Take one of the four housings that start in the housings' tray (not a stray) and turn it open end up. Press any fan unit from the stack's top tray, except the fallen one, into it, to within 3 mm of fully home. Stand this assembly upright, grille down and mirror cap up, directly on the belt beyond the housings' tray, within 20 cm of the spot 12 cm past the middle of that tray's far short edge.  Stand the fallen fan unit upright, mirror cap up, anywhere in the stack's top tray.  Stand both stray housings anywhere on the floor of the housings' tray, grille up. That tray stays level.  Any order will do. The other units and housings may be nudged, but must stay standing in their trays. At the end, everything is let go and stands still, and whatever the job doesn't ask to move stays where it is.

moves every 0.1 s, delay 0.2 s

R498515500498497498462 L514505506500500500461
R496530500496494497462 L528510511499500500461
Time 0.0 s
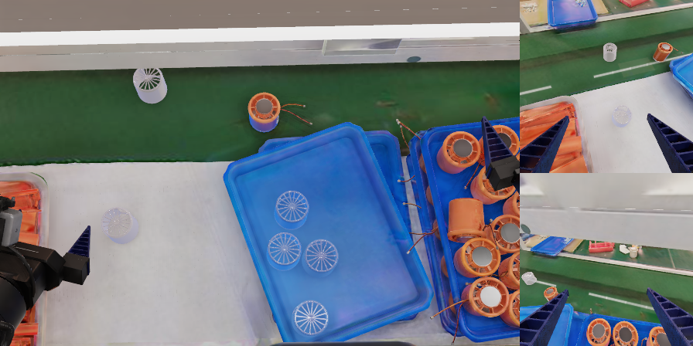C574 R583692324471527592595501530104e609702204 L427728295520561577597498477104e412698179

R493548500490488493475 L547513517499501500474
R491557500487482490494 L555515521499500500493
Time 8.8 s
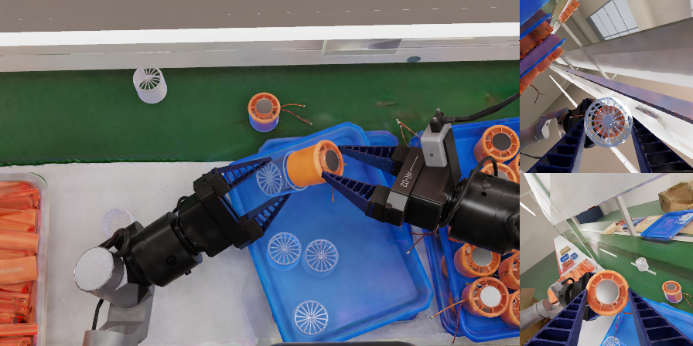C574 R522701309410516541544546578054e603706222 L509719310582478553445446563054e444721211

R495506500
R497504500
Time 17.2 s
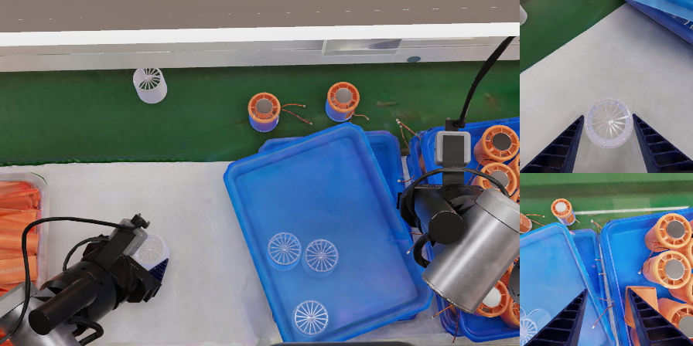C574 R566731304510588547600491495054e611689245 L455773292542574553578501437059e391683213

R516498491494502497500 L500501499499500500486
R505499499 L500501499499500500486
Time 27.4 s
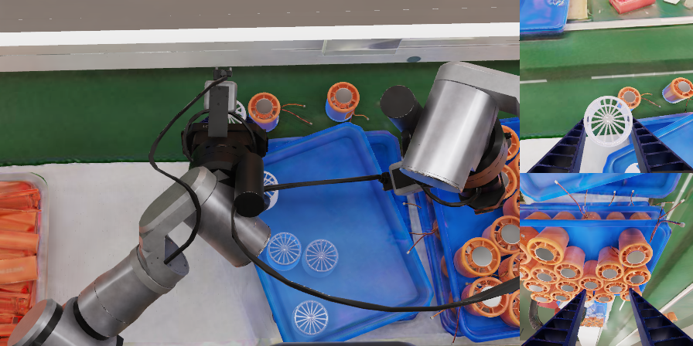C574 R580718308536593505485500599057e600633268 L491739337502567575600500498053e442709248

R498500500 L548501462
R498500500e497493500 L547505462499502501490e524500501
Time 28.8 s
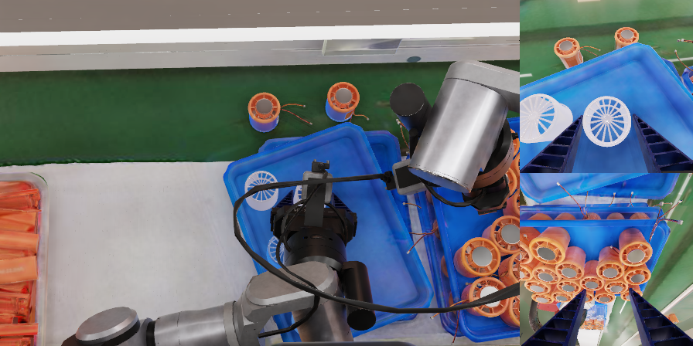C574 R580717308534594505485500599057e600631267 L522758312505567574600499494067e456711245

L498477500
L494465498
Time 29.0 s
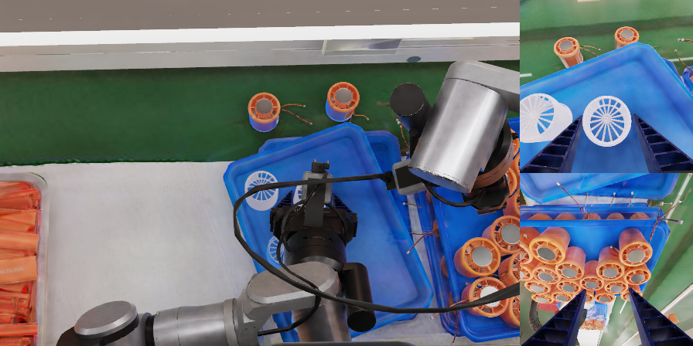C574 R580717308534594505485500599057e600631267 L522757312505567574600500493067e456711246

L489460496
L477464492e478492511
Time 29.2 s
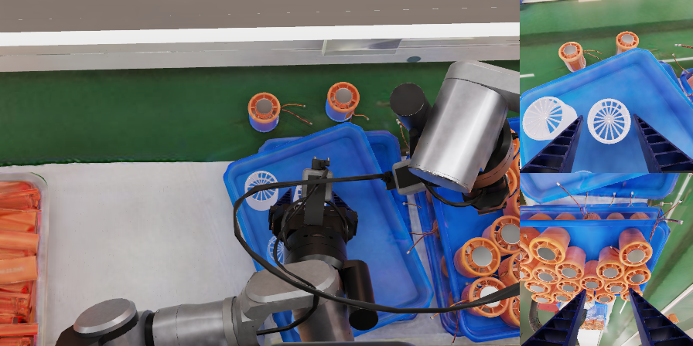C574 R580717308534594505485500599057e600631267 L521752312505567574600501493067e456710247

L468469488e469493507
L470477489
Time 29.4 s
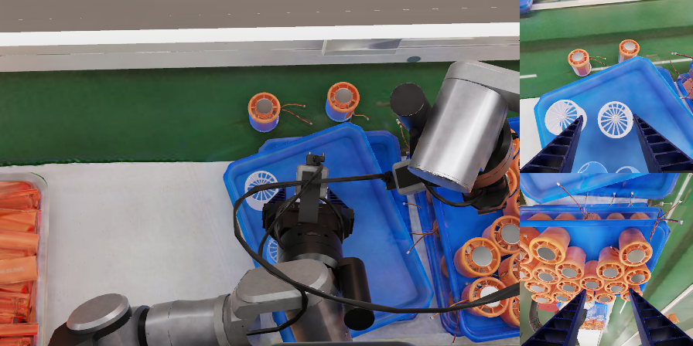C574 R580717308534594505485500599057e600631267 L518744310504567574600500494067e453709249

L479483491
L489493495
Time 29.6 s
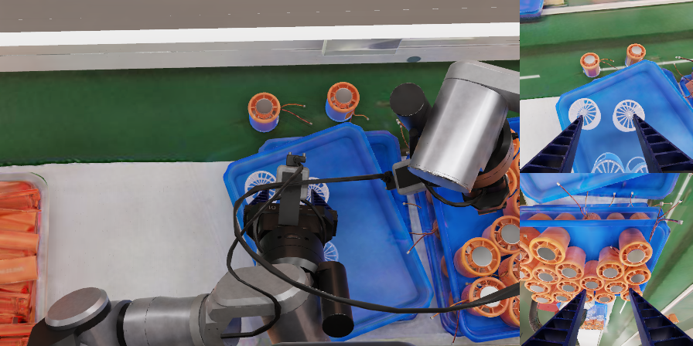C574 R580717308534594505485500599057e600631267 L511738308504567574600501494067e448708250

L496498498
L499501498
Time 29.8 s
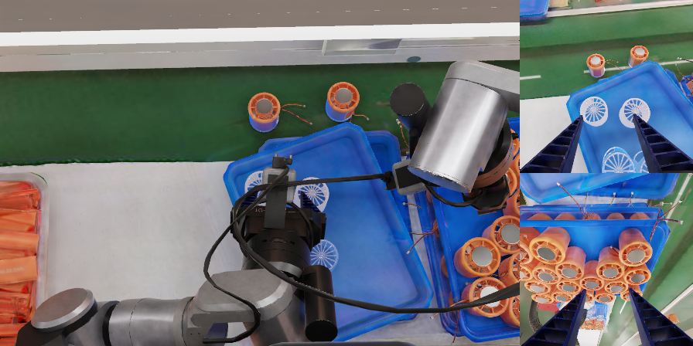C574 R580717308534594505485500599057e600631267 L508735307505567574600500493067e445708250

L499501499
L499502499
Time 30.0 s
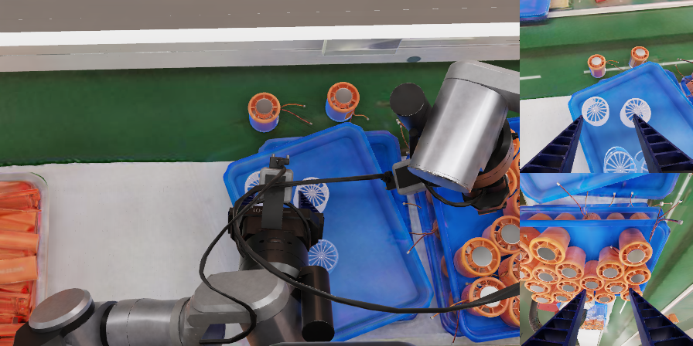C574 R580717308534594505485500599057e600631267 L507735307505567574600500493067e444708250

L499502499
hold
hold
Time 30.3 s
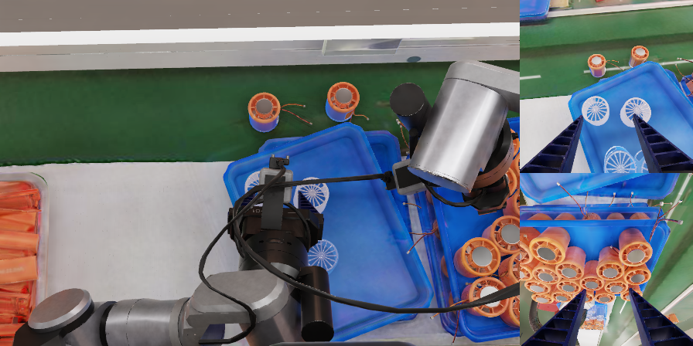C574 R580717308534594505485500599057e600631267 L507735307505567574600500493067e444708250

hold
hold
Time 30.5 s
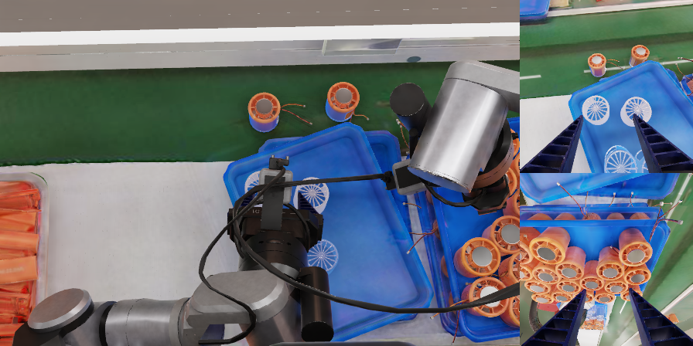C574 R580717308534594505485500599057e600631267 L507735307505567574600500493067e444708250

hold
hold
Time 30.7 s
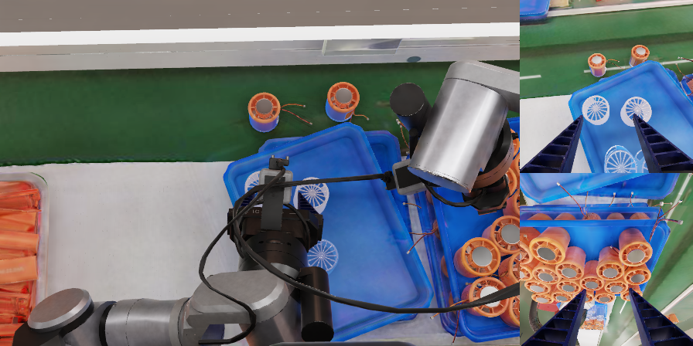C574 R580717308534594505485500599057e600631267 L507735307505567574600500493067e444708250

hold
hold
